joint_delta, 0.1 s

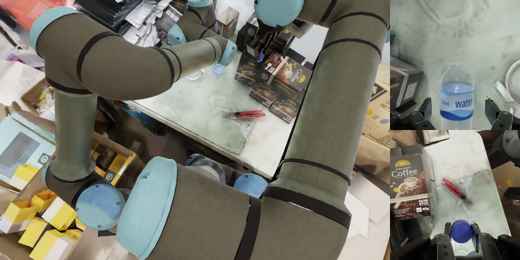R joints 62 -108 102 -84 -90 -67, 377 -260 340, 0 0 -100, -63 77 0, 30. L joints 50 -55 88 -131 -105 -28, 583 -191 55, -6 -28 -96, 19 94 -29, 76. Camera -61 -37 865, 38 -4 -93, -7 -100 1

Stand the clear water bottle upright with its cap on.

R500500500500500500470 L495517506476500495499
